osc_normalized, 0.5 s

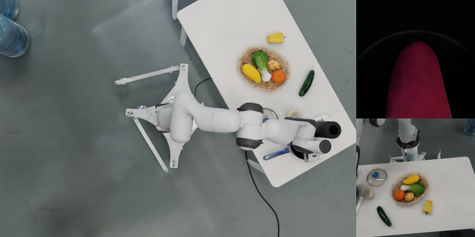R 695 -203 51, -2 -3 -100, 4 -100 3, 40. Camera -52 -3 2008, 2 0 -100, 100 -7 2

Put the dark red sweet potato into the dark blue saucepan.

[0.003, -0.001, 0.004, 0.006, 0.004, 0.002, 0.11]
